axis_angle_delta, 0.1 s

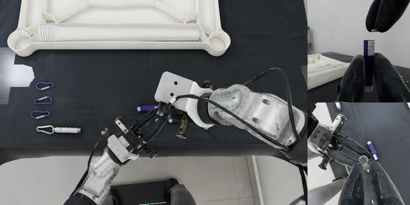R 276 -67 178, 22 52 -82, 91 -40 -1, 8. L 276 -49 133, 54 -76 36, -82 -58 1, 11. Camera 149 -8 719, 26 -5 -96, -11 -99 3

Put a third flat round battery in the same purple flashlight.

right position: 0.1 0.4 -0.2; rotation: -0.57 -0.22 0.79 0.6; gripper: 0.5
left position: 0.0 0.0 0.0; rotation: -0.54 0.76 0.35 0.1; gripper: 0.0
